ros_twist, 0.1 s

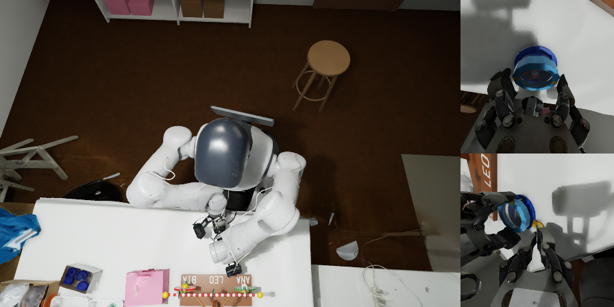R 307 21 37, 54 22 -81, -58 -60 -55, 0. L 373 53 34, 1 -2 -100, 56 -83 3, 85. Camera 328 77 1340, -31 -8 -95, -25 97 0

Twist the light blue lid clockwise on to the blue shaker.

right_twist: {linear: {x: 0.000, y: 0.000, z: 0.000}, angular: {x: 0.00, y: 0.00, z: 0.00}}
right_gripper: {position: 0.000}
left_twist: {linear: {x: 0.004, y: -0.004, z: -0.005}, angular: {x: -0.10, y: 0.22, z: -0.05}}
left_gripper: {position: 0.044}
